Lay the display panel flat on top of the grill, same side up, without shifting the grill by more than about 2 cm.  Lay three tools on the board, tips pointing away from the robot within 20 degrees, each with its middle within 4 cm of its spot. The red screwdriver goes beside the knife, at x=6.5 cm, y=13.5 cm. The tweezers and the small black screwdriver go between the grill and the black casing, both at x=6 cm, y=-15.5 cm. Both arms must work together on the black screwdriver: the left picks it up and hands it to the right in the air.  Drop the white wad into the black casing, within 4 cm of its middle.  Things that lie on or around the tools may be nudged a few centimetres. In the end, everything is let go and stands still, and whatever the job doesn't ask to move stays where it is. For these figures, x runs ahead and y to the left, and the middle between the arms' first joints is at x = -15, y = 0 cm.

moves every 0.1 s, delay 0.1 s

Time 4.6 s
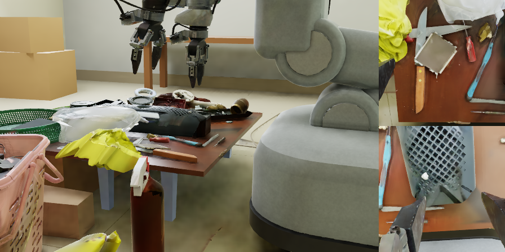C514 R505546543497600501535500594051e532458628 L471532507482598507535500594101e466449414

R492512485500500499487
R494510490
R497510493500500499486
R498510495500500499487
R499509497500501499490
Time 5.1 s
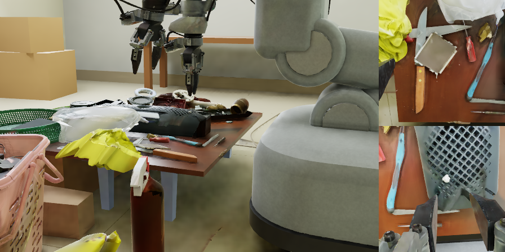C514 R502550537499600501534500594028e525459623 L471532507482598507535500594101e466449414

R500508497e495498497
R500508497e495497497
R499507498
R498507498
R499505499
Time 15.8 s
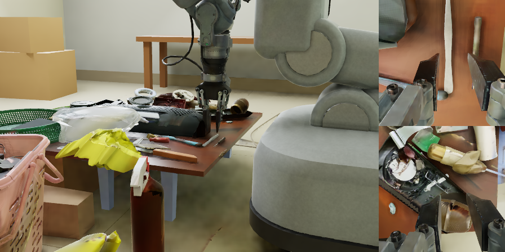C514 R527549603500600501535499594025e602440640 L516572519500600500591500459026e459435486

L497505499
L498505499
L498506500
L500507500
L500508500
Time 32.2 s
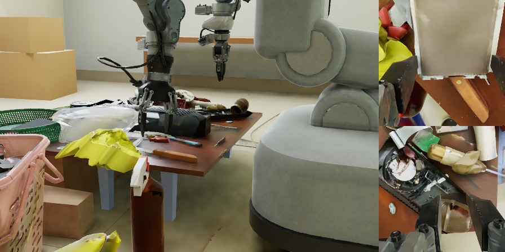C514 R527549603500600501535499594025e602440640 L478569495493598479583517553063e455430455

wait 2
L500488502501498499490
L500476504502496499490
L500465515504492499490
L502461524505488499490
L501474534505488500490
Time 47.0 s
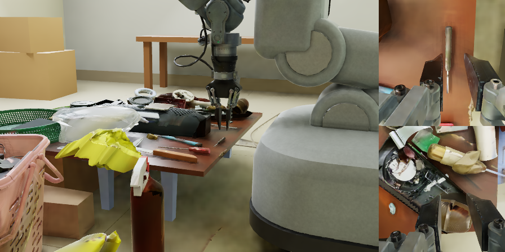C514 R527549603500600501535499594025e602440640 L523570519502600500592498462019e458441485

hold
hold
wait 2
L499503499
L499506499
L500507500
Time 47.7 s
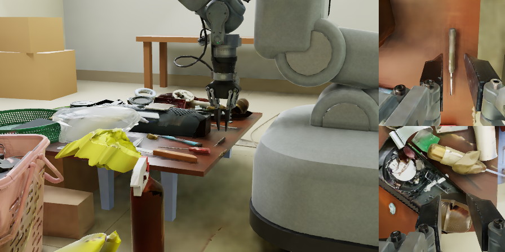C514 R527549603500600501535499594025e602440640 L522571520500600500592500461019e459441486

L501507500
L501507500
L501506499
L501507499
L501508500
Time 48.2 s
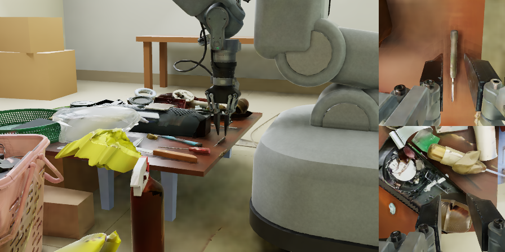C514 R527549603500600501535499594025e602440640 L522574520500600500592500461019e459443487

L501505500
L501505500
L501506500
L501507499
L501506500
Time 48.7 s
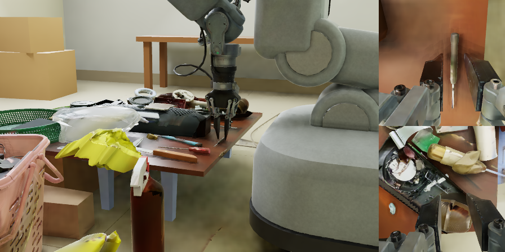C514 R527549603500600501535499594025e602440640 L522577519500600500592500461019e459446487

L501505500
L501504500
L500500500
hold
L500499500
hold
L500501500500500500492
L500503500500500500492
L500502500500500500483
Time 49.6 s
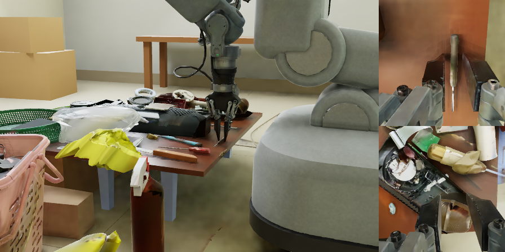C514 R527549603500600501535499594025e602440640 L522578519500600499592499461014e459446487

L500502500500500500488
L499501500500500500494
L499501500500500500495
L499501501500500500495
L499496501
L499491500
L499481501
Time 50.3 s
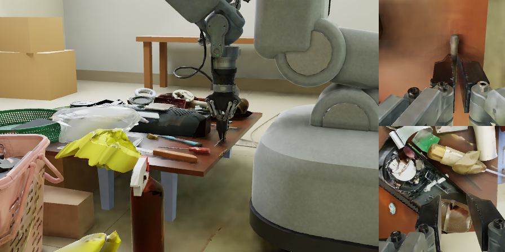C514 R527549603500600501535499594025e602440640 L523578519501600499592499461006e459447487

L500474501
L500482502
L500493501
hold
hold
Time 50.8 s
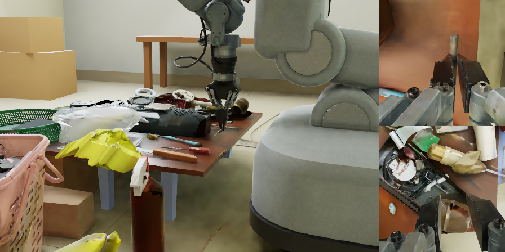C514 R527549603500600501535499594025e602440640 L522571519501600499592499461006e459440486

hold
R497499496498499501500 L493488501
R495497492496499501500 L486477503
R492495488495499502500 L483473506502504503495
R489494485495499502500 L485475506503509505495e507460506
R488493481493498503500 L490480505504514506495e511462515
R486491479492497503500 L489485505504517507495
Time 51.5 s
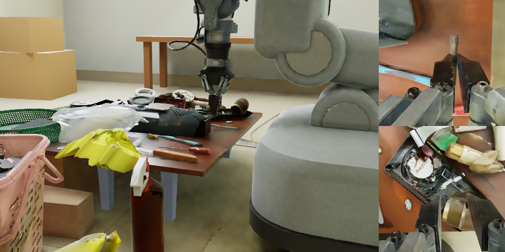C514 R524547597498600493534507594025e601440641 L516561522496600502588504453006e459428484

R486491479492497503500 L492489503504517507495
R485491478491497503500 L491490504504516507495
R486492477491497503500 L492491505505517507495e510479511
R486491479491498503500 L491491506505517506495e509480508
R487491479491498503500 L492492506505517506495
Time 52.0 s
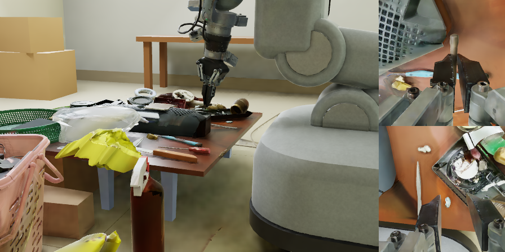C514 R516543585493597477529524593025e597436641 L511555526486598515569520430006e463417489

R487492479492497503500 L491493508506516506495
R487492478492497502500 L493494507506516505495
R487492478491497502500 L493495508506516504495
R487492478491498502500 L493496508507516504495
R487492479492498502500 L492496508507516504495
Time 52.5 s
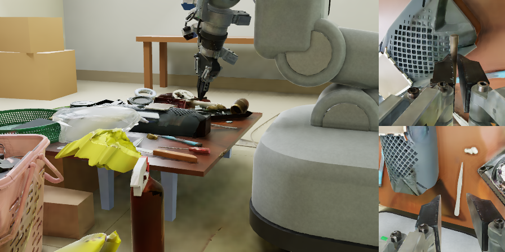C514 R510538573490592461523540589025e590432642 L507552532484593532542536417006e465411489

R486492478491498502500 L493496508507516503495
R486492477491498502500 L493496510507516502495e497494486
R487495478491498502500 L493497510507516502495e494498482
R487497476491497503500 L492497511508515502495
R489503478492498502500e474494500 L494498511507515501495
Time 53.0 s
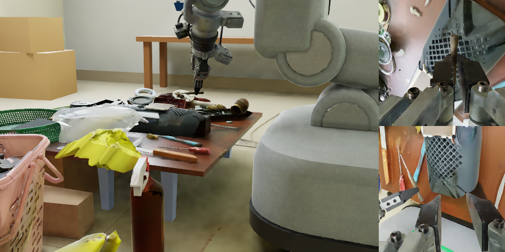C514 R504535563488584448518554582025e583430643 L505549537491587548517548414006e465407485

R491506481493498501500e473493499 L494498510506513501495e494501483
R496507489496498500500 L494499508505509502495e489508475
R497509493498500500500 L495500507505507500495
R499509493498500500500 L499500507504509499495
R500508493e483492497 L495500506503507500495e493507480
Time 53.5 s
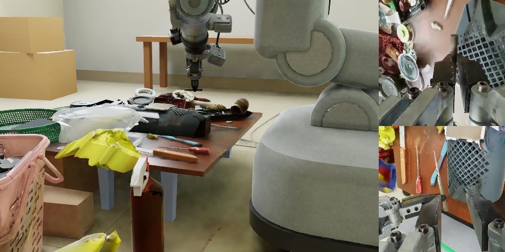C514 R500537554488578439515562577025e573429643 L505548542502581558497558419006e464407479

R499507494e482489497 L495500506503506501495e490511474
R500504498 L498500504502502499495
R499504498 L500500504502503499495
R498504496 L500499505503505499495e494509482
R499506495e484491496 L498500504503505500495e492512477
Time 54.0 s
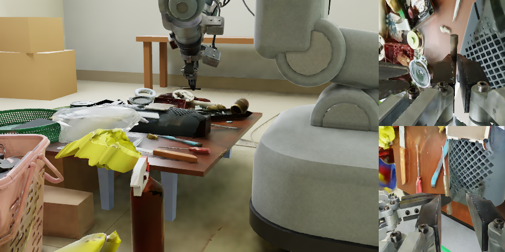C514 R500539552488578438514563576025e567427642 L504547545508578562489562422006e461410472

R500505495e484489495 L498500504502503500495
R500503499 L501501503
L500501501e498503495
Le498503495
hold
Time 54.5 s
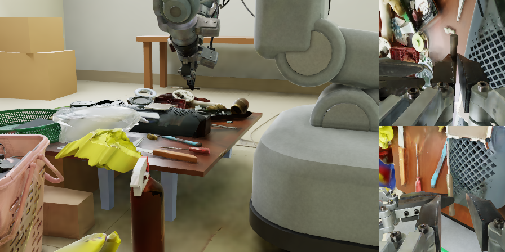C514 R500541550488578438515563576025e562424640 L503547546511577563485564425006e459413466

hold
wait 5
R500505495
R499509491
R501510490
R501507492
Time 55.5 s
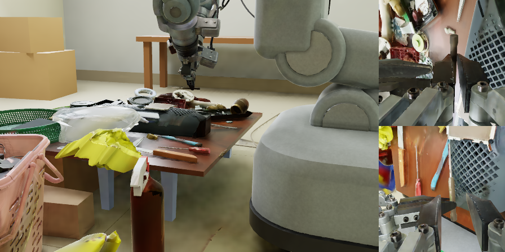C514 R499543548488578438515563576025e559425640 L503547546511577563485564425006e459413465

R500506494e487497496
R500505494e486496495
R501506496
R500506496
R501507495
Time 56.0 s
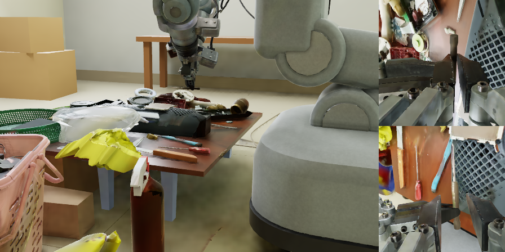C514 R498546546488578438514563576025e554424638 L503547546511577563485564425006e459413465

R500504496
R500501498499500500474
R500500499499500500474e496497498
R501501499500500500484e496497498
R501499499500499500495
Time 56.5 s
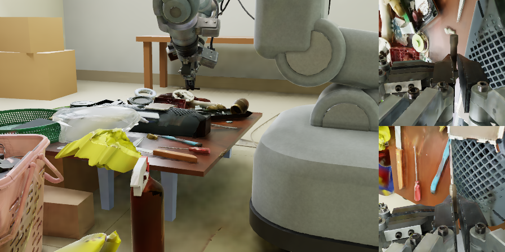C514 R498548545488577438515563576006e552425638 L503547546512577563485564425006e459413465

R501499499500499500495
R501499499499500500495
hold
hold
hold
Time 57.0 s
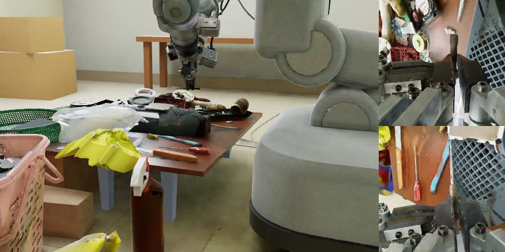C514 R499548545488577438515564576006e552425638 L503547546512576563485564425006e459413465

hold
L500500500500500500519
L500500500500500500519
L500500500500500500515
R500502502
R500502501
hold
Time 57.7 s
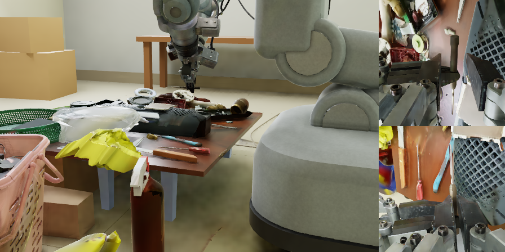C514 R499547544488577437514564575006e552424638 L503547546512577563485564425022e459412464

hold
L498491493
L497482485
R502497508502500500495 L492481475495500500505
R504493516504501500495 L489486469490500501505e514469473
R504492516504501500495 L487489474491500502500e512475476
R510498516507502499495e511486500 L486495475491500502514
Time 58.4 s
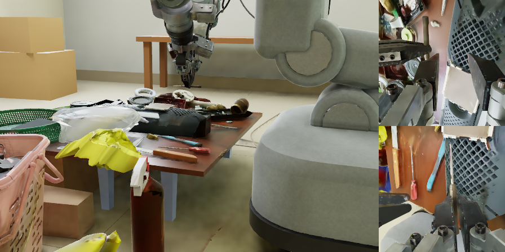C514 R500547547488579439515562577006e554423638 L499542537511581558485559420026e463403457

R517502519510503498495e511485499 L482501471489500502513
R519503518511503497495 L481503472489500502510
R521508513511503497495 L478503473488500502515
R524514510512504497495 L477504471487500502513
R524514507510503497495 L479503475490500503509e506492494
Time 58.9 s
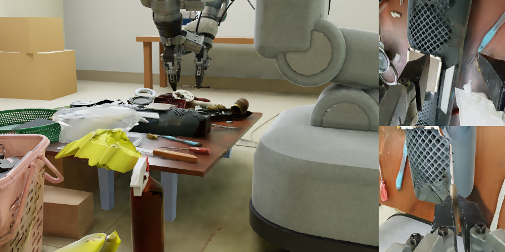C514 R506548557488588454521547586006e559417638 L492542524509590542484543411043e469393454

R526515506510503497495e497506501 L483502479491500502510e503496492
R529518509513504496495e492510501 L486502481492500501508
R525514504510503496495 L488500489495500502506
R522515503509502496495 L495501494
R524520507512503496495 L499500497
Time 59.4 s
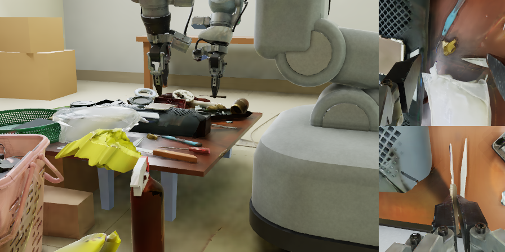C514 R520558562492597476530525592006e554420637 L483543514505596528483528406059e471390453

R522517504509503496495 L500500498e498503494
R516519500508502496495e476524496 Le498503493
R508523503510503496495e473530494
R507523500508503496495
R502515499505502498495
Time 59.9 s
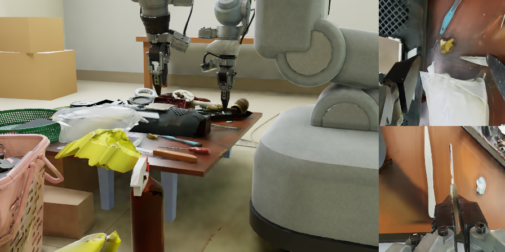C514 R528568565498600495536506593006e542430634 L483543513505596527483527405059e471390452

R500512500503501499495
R499512500e498518500
R499512501502501499495e501519502
R499510501
R498508500501500500495
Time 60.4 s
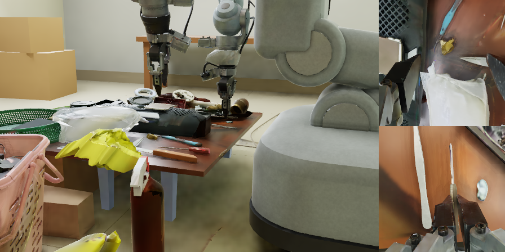C514 R528574565500600500538500592006e537438633 L483543513505596527483527405059e471390452

R499507500
R499507500e503512502
R498508501e506513503
R499506501
R499502500501500500514
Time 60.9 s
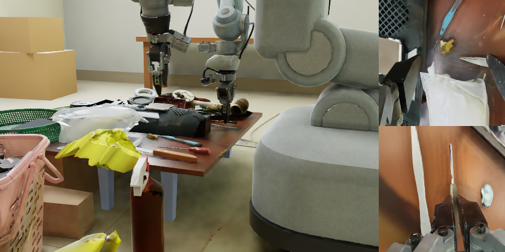C514 R528578565500600500538500593006e537442633 L483543513505596527483527405059e471390452

R499500500501500500511
R498500500500500500509
hold
hold
hold
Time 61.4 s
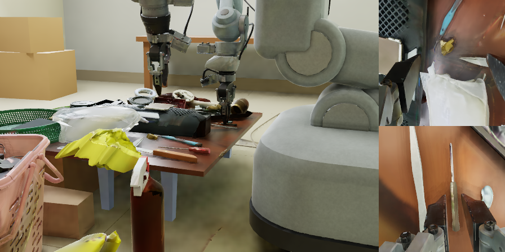C514 R528578565501600501538499593016e537443633 L483543513505596527483527405059e471390452

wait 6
R500488500
R500477500
R498469499500500501512
R498466500500500501512e525487511
R495468501500500500526e527490512
R492471501499500500520
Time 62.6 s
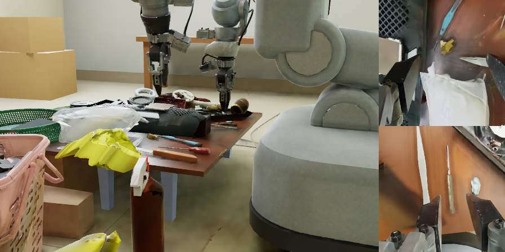C514 R527566566501600501539499592028e543436636 L483543513505596527483527405059e471390452

R488473502500499501532
R488474504500500501522
R488475504500500501530e520496506
R488476505500500500520e521501507
R493486501500500500513
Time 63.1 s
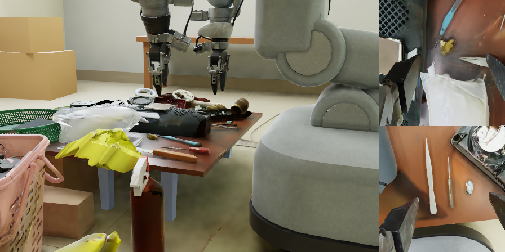C514 R522553567500600501539499592071e552431639 L483543513505596527483527405059e471390452

R497496500
hold
hold
hold
hold
